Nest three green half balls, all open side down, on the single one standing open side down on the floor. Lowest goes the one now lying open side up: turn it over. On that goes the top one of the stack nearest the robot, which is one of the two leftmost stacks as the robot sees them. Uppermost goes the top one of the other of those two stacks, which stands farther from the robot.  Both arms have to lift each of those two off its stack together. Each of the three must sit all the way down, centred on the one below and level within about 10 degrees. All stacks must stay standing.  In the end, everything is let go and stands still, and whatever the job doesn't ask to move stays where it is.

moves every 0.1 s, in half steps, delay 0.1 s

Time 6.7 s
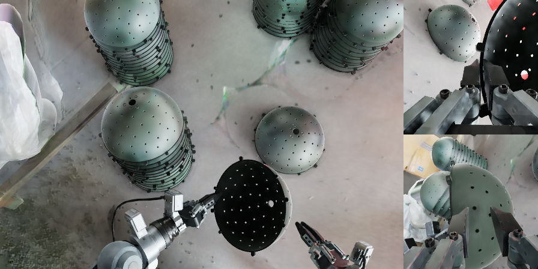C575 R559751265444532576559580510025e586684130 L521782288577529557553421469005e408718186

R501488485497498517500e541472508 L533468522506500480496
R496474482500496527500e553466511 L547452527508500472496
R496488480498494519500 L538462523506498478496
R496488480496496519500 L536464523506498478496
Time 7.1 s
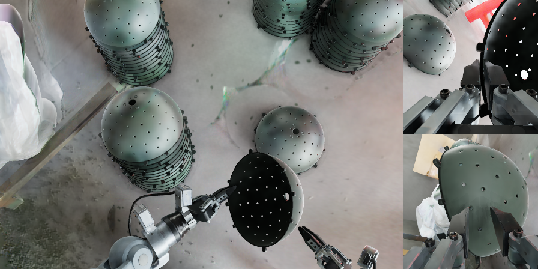C575 R559747263439525575548587510025e592680132 L528776291580517557542415467005e413722188

R493476479498496527500 L546452525506500472496
R497484484498498519500e542472516 L538458523506500478496
R497486484498498519500e551468520 L536458523508500480496e516522535
R489480478497494525500 L546450525509500474496e524526544
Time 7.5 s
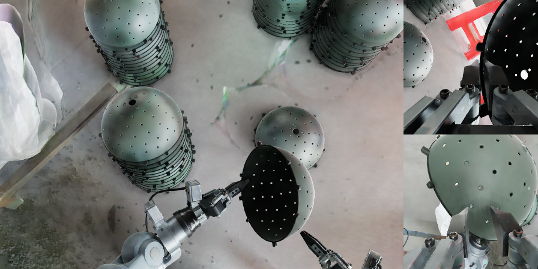C575 R559742260434515574534593511025e597677134 L535770294582503558528411465005e419726191

R494488483496496521500 L541456520508502478496
R497486484498496521500e535482519 L539458518506500478496
R497478484499496523500e544478525 L537454521505500476496
R494486481496496519500 L540454522506500478496e524520544
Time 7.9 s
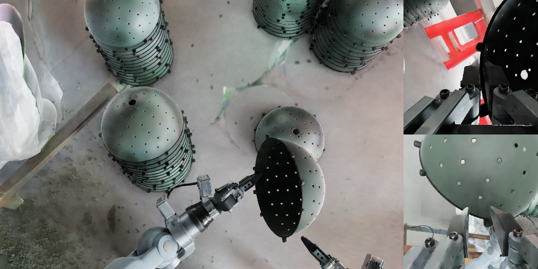C575 R557738257431504572517598511025e604674137 L543762297581487557512408462005e424731197

R496494489498498511500 L520474516506498489496e499512543
R496494493498498511500e527486519 L520476508506502491496
R498490492499498513500e534482523 L520474508504502489496
R496494489498498511500 L519470514504500489496
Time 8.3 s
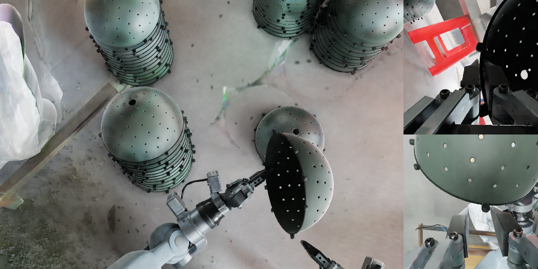C575 R557735255429498571508599510025e609672140 L548757299580478556503409460005e427733203

R496496491498498509500 L517474513504498491496e503508532
R496496493499498506500e520490516 L513478512504498491496e494506538
R499496496501500506500e525488519 L513480505505502493496
R498498492499498506500 L511480506503502495496
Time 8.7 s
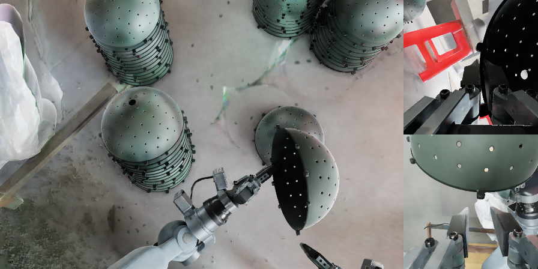C575 R556733254429494570502599510025e612670143 L551754300578472556498409459005e429735208

R498496492497498507500 L510480510503500493496
R499494496 L512476510502500491496e502506528
R497498497 L508484509e496504528
Re510496508 L505488503
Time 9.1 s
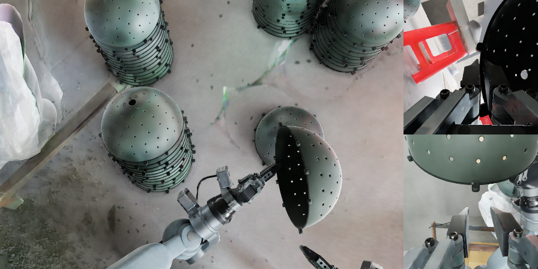C575 R556733253429492570499600509025e614669144 L553751301577469556493409459005e429735211

Re510496508 L499490504
L499490504
L499490506
L499490506
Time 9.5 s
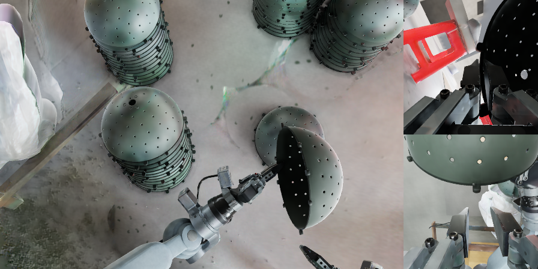C575 R556733253429492570499600509025e615668145 L553752301577469556494409459005e429735212

L499490504
L498492502
hold
hold
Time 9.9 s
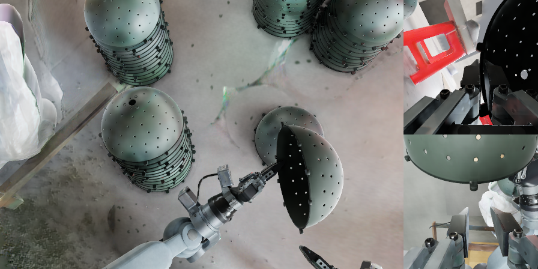C575 R556733253429492569498600509025e615668145 L553750301577468556493410458005e429736212

hold
R501496512500500502500
R499494523499500504500
R499496525
R497496517
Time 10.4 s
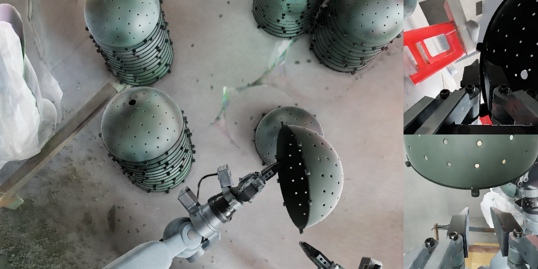C575 R556732255429491570496600509025e616669146 L553750301577468556493410458005e429736212

R499496515500500502500e518496519
R499496515e521494522
R497498515498500500500
R499500513
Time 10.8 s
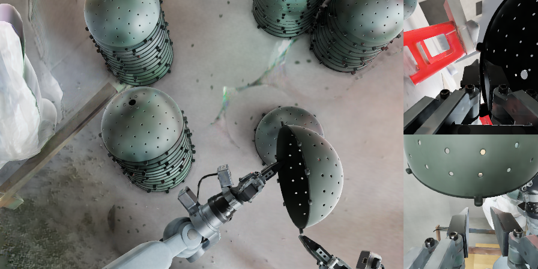C575 R556731258429491570495600508025e618669149 L553750301577468556493410458005e429736212

R498498511
R500498510500500502500
R499498506500500502475e511498514
R501500504500500500475e511494512
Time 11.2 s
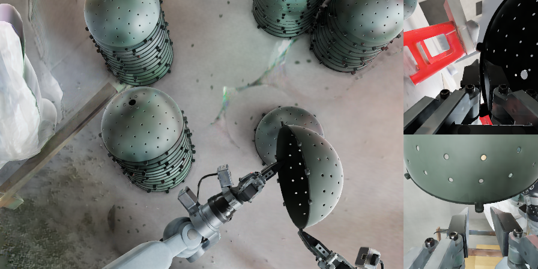C575 R555731260430490570494599508015e619670150 L553750301577468556493410458005e429736212

R500502500500500500486
R500502498500500500491
R500502500500500500491
R500502500500500500491
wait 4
L500502500500500500528
L500502500500500500528
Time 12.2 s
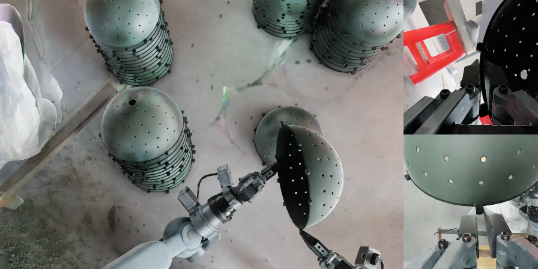C575 R555731260429490570494599508009e620670151 L553750301577468556493410458008e429736212

L500502500500500500521
L502502500500500500505
hold
hold
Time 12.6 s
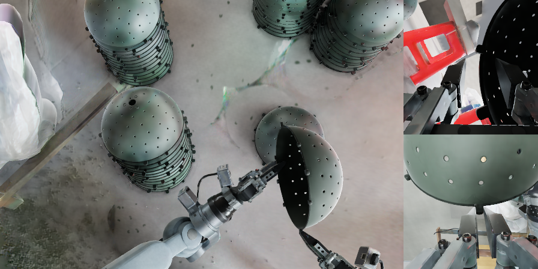C575 R555731260429490570494600508009e620670151 L553750301577468556493410458031e428735212

hold
R521504504502500498491 L476498493502498502500
R542510505501498496491 L450494486
R545526501503498487491 L434494477506496507500
R536538496506498480491 L434488471509494512500
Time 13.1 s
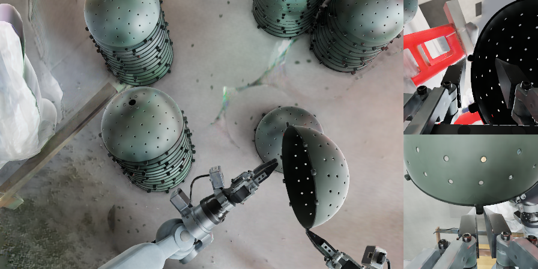C575 R560733261429491570497600509009e621669152 L547750300576468556495411456031e424734210

R527540494506498482491 L440484470506494511500
R521540493506498482491 L441480465509492512500
R514544489506498480491 L443478461514490517500
R512544487506498480491 L445478461514490517500
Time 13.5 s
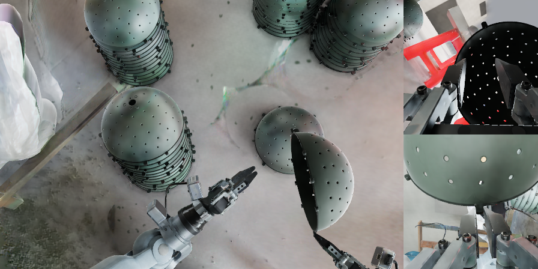C575 R565741259427498568510599514009e621671154 L534747294576471558507414449031e412727204

R512544489506496480491 L445476461514490516500
R514546489506496478491 L444476459514488516500
R514542489506498480491 L447480462512490516500
R514544489506498480491 L447478462512490518500
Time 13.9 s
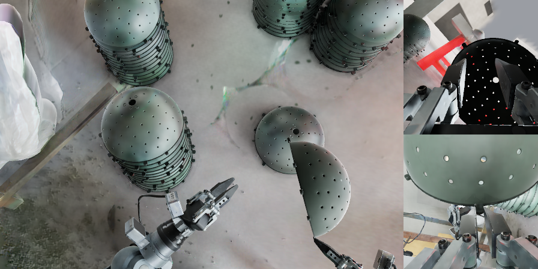C575 R567751256425507566526595519009e621673154 L522742285575475561523423440031e401717195

R512546489506498480491 L443476461514488517500e475444432
R512542489506498480491 L447478460512490516500e491446420
R512542489506496480491 L443480465512488516500
R512544491506496478491 L440478466514488517500
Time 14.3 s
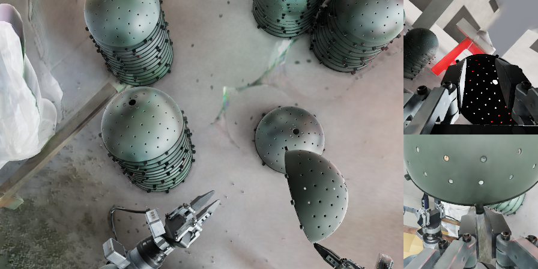C575 R569759254425514565537590524009e620675154 L512738279573477564536433435031e396708184

R513542495506498480491 L445480463512490518500e499438429
R511540496506498480491 L447480462512490518500e516434415
R512542499508498480491 L440480466514486517500
R512538499506498482491e491518496 L442482467514488517500
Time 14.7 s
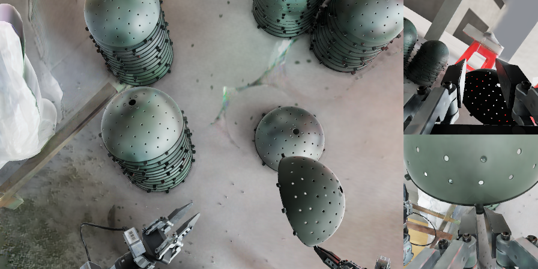C575 R572768253427523564551580530009e620677154 L500733270571479568550448431031e396693170

R511538506506498480491 L443482465512488518500e525430433
R513538512508498478491 L441480464512488518500e541426422
R511534512508498480491 L442484467510486518500
R511536514506496480491 L440488470509488521500
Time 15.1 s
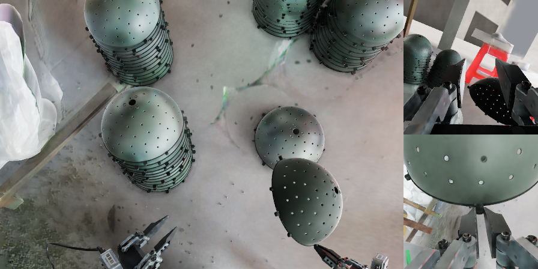C575 R573775255429529564561572534009e618680154 L490729264568481571560460431031e402682158

R510538518506496478491 L433490473509486523500e607436418
R510530520506498480491 L438494478509486521500e604450433
R509532525508498480491 L434502488503484522500
R509536535510496478491 L428506491502484526500
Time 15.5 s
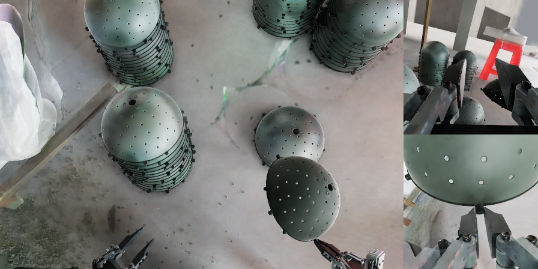C575 R576783259433538564571558539009e618684156 L476727259563487577573475436031e420670144

R509528531506498482491 L443506492500488520500
R508526537506498482491 L448520507494486520500
R508534545508496478491 L447532520486484521500
R507524541506496482491 L457526519489488517500e487476499
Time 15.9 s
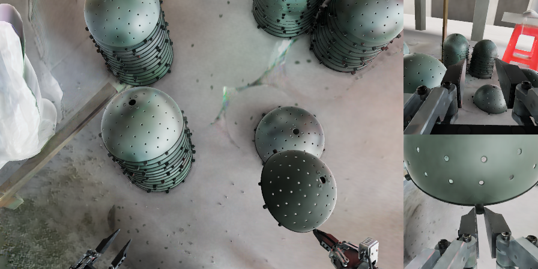C575 R578790266438545564578545544009e617688158 L465732260556500583582485445031e429665140

R508520545506498482491 L469530527486490513500e466486505
R507528554508498478491 L477542536480490510500
R503522554508498482491 L481536537481490508500
R504520556507496484491 L484536542481492508500e456506514
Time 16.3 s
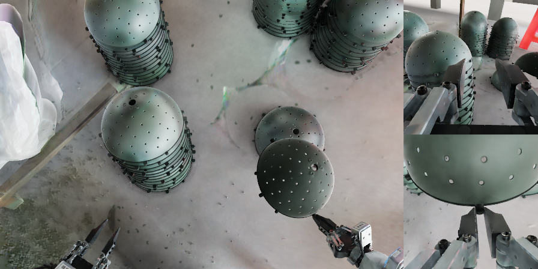C575 R579795275443549566582533547009e617694162 L459740265550514586587486452031e427663141

R507522562506496482491 L488542550479492507500e433510522
R508518564506498482491 L499540545480494504500
R505518562506498482491 L500538549480494502500
R505520562506498482491 L499540551478494501500e434530535
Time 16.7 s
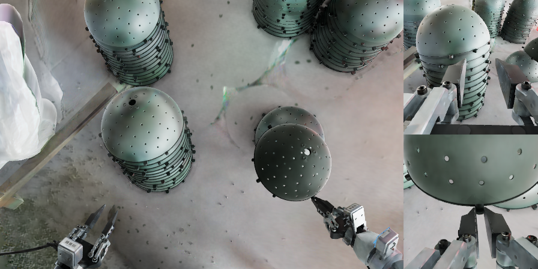C575 R580799287448554566584520550009e616700168 L456750274543530585590483461031e419666144

R504518558507498484491 L498534549482494502500e421528541
R504510538504498491491 L510520527490498502500
R504508530502500491491 L507516523492498500500
R504512530502500489491 L502522526488498501500e467522526
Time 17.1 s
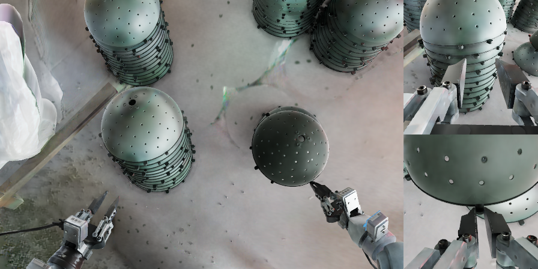C575 R581802296452556568585510552009e614706173 L455757282539541583592480467031e410672149

R500508529503498493491 L502518528490498502500e463522528
R503508524503498493491 L506512519492498500500
R504508518503500493491e490514508 L503510516494498499500
R501506514 L501508514496500501500
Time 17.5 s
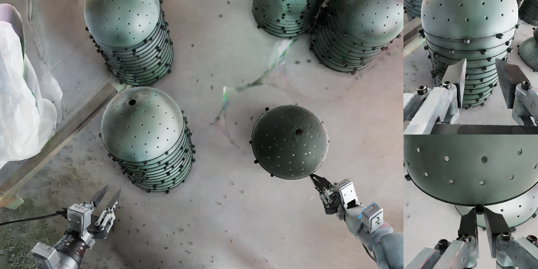C575 R581804302455558568585504553009e613708176 L455761286536547580593478471031e405676153

R503504516501500496491 L503508512496500501500
R508504517 L501508512496498501500
R503504514501500496491 L503508512496498501500
R502506510 L502506510496500499500e486510513
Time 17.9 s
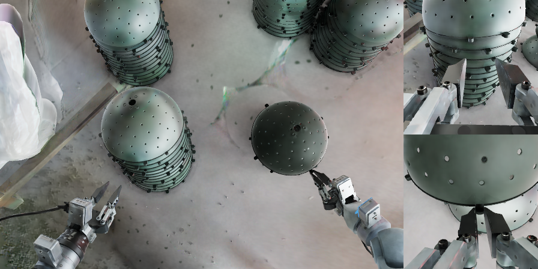C575 R581805305457558569585501553009e612711178 L455763289535550579594478473031e404679155

R501502506 L503502505e488504511
hold
hold
hold
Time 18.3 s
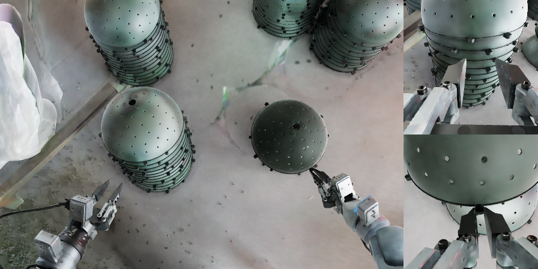C575 R581805306457558569585500553009e611712180 L455764290536551578593477473031e403680156

R509530506
R517558515
R519558512
R521556512
R517552511
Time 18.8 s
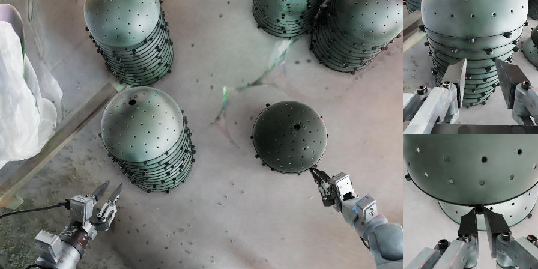C575 R584816308457558569585500553009e608717185 L455764290536551578593477473031e403680156

R512548508
R511540506
R509532504
R505526503
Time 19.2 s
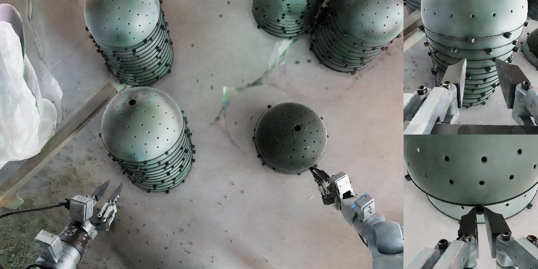C575 R586824310457558569585500553009e605720191 L455764290536551578593477473031e403680156

R502522502
R502514502
R502512500
R502512502
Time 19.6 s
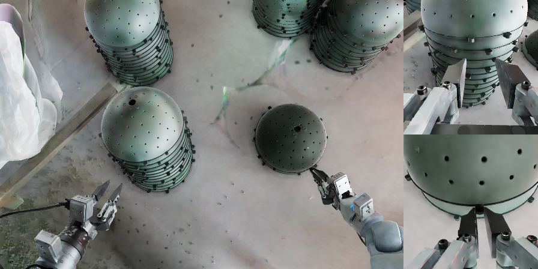C575 R587827310457558569585500553009e604722193 L455764290536551578593477473031e403680156

R500514500
R500514500
R500512500
R500506500
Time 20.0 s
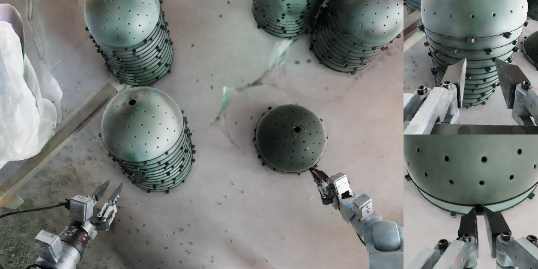C575 R587829310457558569585500553009e603723195 L455764290536551578593477473031e403680156

hold
hold
hold
R498500498500498500515 L500500502500500500493
R498500498500498500515 L500500502500498500493
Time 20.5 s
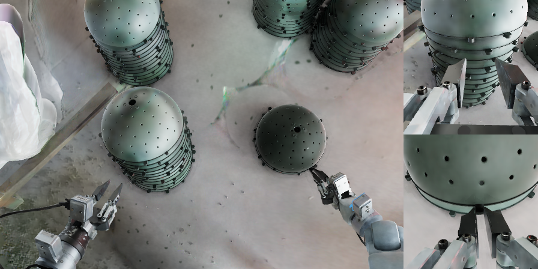C575 R587830310457558569585500553010e603723195 L455764290536551578593477473030e403680156

R506486482498498498513 L498502502502498500495
R515470464498496498500 L500502502
R494452471494486499500 L498506502502500500500
R466444487489478498500 L498504502
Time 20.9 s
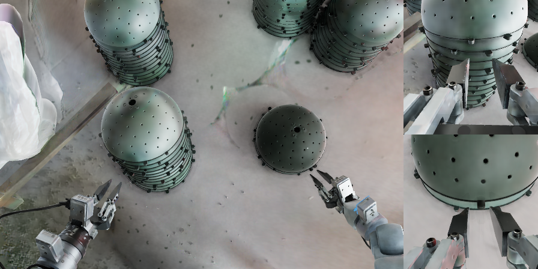C575 R588825305454561564582502557024e607719192 L455764291536550579593477472025e404681156

R460444506494482499500 L498504502502498500500
R455452512494480499500 L498504502
R448454513489478498500 L498506500
R449448521491478498500 L498504502502500498500
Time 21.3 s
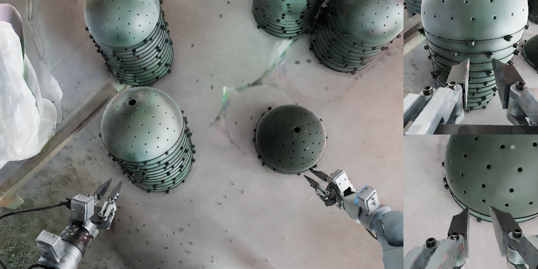C575 R579815306446566552573506568024e612715193 L455764291535549580593477473025e404682156

R447446522492476500500 L498502502
R447450520489476498500 L496506501
R450450523491478498500 L497504503502498500500
R448450523494478499500 L498502502
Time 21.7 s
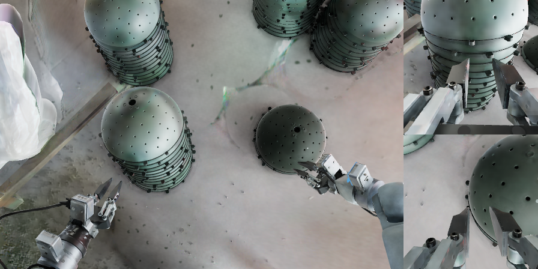C575 R569806310439570538561511579024e615713201 L455764292536547581593476472025e404683156

R447452522491476498500 L498504502
R445452522491476498500 L498504502502498500500
R444452524494478499500 L498504502
R443456522491478498500 L498506500502500498500e493502506
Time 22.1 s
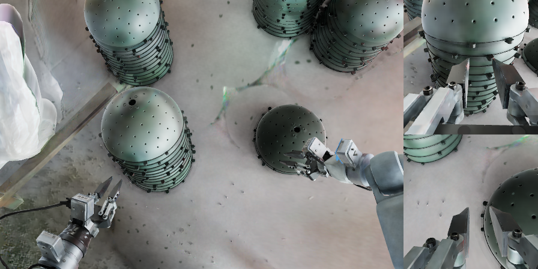C575 R559798313436573524549515586024e615713210 L456764292536546581593476473025e404683157

R441456523491478498500 L497504503e491502506
R465470520496486499500 L498506500
R467476517496486499500
R456476514493482497500 L500504500502498500500
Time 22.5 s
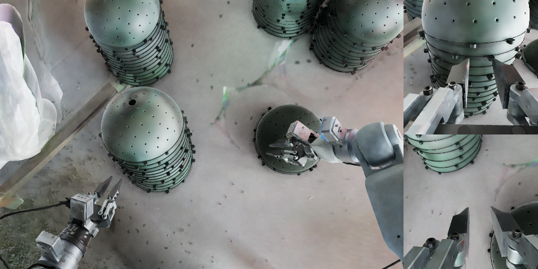C575 R549790316434575510536520591024e613712224 L455765292536545582593476472025e404684157

R438462526493478497500 L498504502
R465476516495486497500 L498504500
R465476520498488498500 L498502502
R454478516493484497500 L498502502502500500500
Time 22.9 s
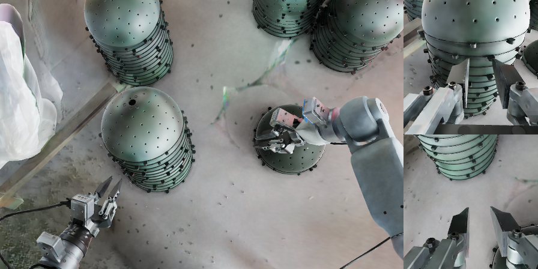C575 R540785319435576500526523594024e610711234 L455765293536545582593476472025e404684157

R436466524493478497500e476470587 L498502502
R463480518498486498500e495466560
R469484519497488497500 L500502502502498500500
R457484517495484495500 L501502504
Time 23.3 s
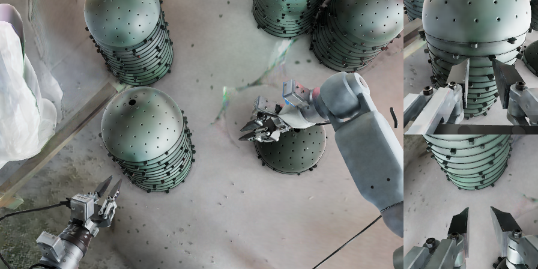C575 R530780323436576488514526595024e605706249 L455765293536544583593476472025e404685157

R436470524495478497500 L499502504502498498500e495504505
R465482518497488497500e478464558
R467486519497488497500e477458556
R461488519495482495500 L500502502502500500500
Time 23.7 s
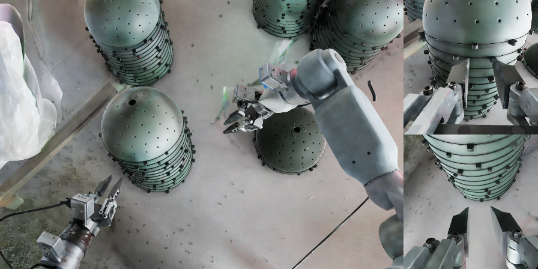C575 R520776326440577479504529596024e597701261 L455766293536543583593475473025e404685158

R440478523495482497500
R463486520497490497500
R475492516497492497500e472460543 L500500502502500500500
R476492513498490498500e470456543
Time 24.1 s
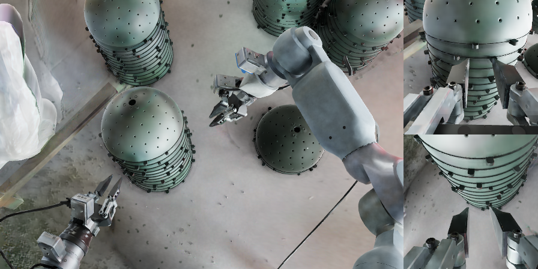C575 R510772329442577471494531595024e589696271 L455766294536542583593475473025e404686158

R479494515501490496500
R482496512499494496500
R485496507498494498500 L500500502502500500500
R487496507e480470523
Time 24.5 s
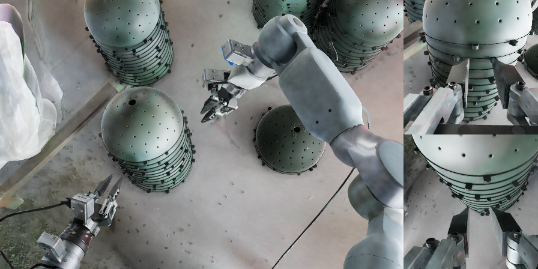C575 R505770332445577467489532594024e582691277 L455766294536542584593475473025e404686158

R491498508500498498500e486466521
R500502508501494494500
R491498506
R487496505500496500500 L500500502
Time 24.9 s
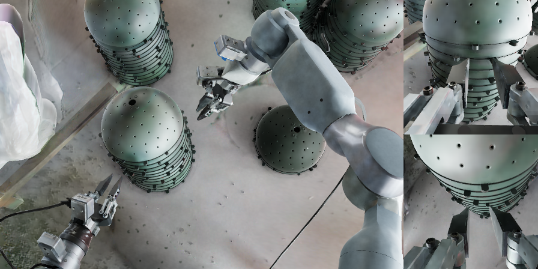C575 R502769333447577465486533593024e578686281 L455766294536541584593475472025e404686158

R495498503
Re496482509
R504500501e502484508
R509504504
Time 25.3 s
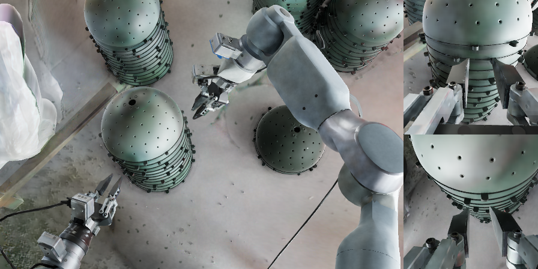C575 R500769333447577464484533593024e576685282 L455766294536541584593475472025e404686158

R504502501
hold
hold
hold
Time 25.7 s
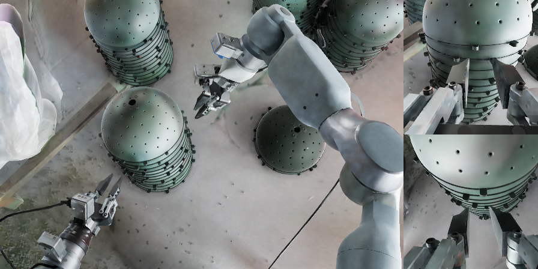C575 R501769333448578464485532593024e576684283 L455766294536541584593475472025e404687158

hold
hold
R489512498498502500500 L503506514502500500500
R481518496 L507510525
R478520494497500503500 L508510527502502500500
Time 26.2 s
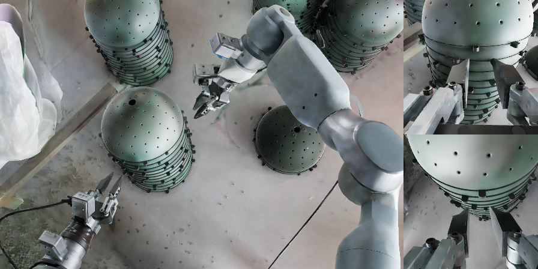C575 R500770333447577464485533593024e575684283 L456767296536541584593475472025e404688159

R485514497 L504506520
R489512498e485492507 L503506516
R491510498e487490507 L505506513
R496514499500500498500 L503506514500502500500
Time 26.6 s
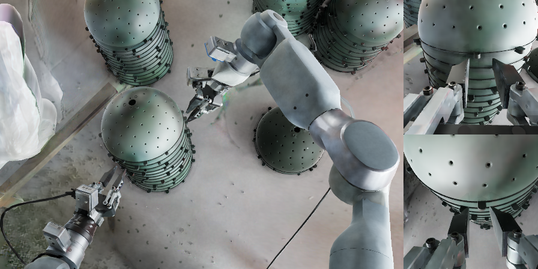C575 R497773332446576463485534593024e572685283 L457768300537540584593475471025e404693162

R492510500 L503506514
R491508498 L502504510
R494506499 L502504508
R494506499 L500504508
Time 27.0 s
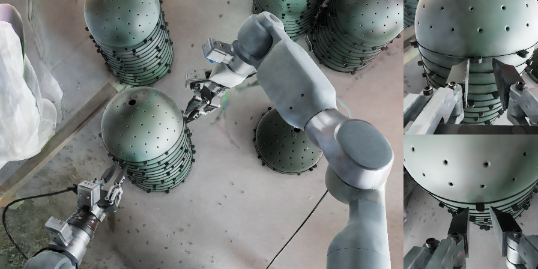C575 R495775332446576463485535593024e570685284 L458769302538540584592475470025e404695164

R496506499498500500476e489492504 L499502506500502500475
R498504498498500500476e491492506 L500502502500502500475
R503504503502498498486 L498502500500500500486
R502502500502498500491 L502498500500500500494
